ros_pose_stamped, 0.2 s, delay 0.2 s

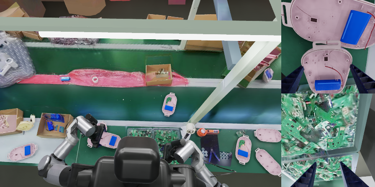R 160 -162 86, 4 31 -95, -99 14 0, 48. L 257 236 68, -4 -16 -99, 98 -22 0, 93. Camera 9 -42 1337, 43 2 -90, 3 -100 -1
right_pose: {position: {x: 0.1596, y: -0.1620, z: 0.0863}, orientation: {x: -0.648, y: 0.745, z: 0.106, w: 0.119}}
right_gripper: {position: 0.0479}
left_pose: {position: {x: 0.2566, y: 0.2356, z: 0.0676}, orientation: {x: 0.779, y: 0.622, z: -0.065, w: 0.049}}
left_gripper: {position: 0.0930}

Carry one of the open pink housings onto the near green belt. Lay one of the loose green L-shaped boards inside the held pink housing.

right_pose: {position: {x: 0.1421, y: -0.1707, z: 0.0832}, orientation: {x: -0.619, y: 0.770, z: 0.099, w: 0.119}}
right_gripper: {position: 0.0485}
left_pose: {position: {x: 0.2567, y: 0.2357, z: 0.0676}, orientation: {x: 0.779, y: 0.622, z: -0.065, w: 0.049}}
left_gripper: {position: 0.0824}
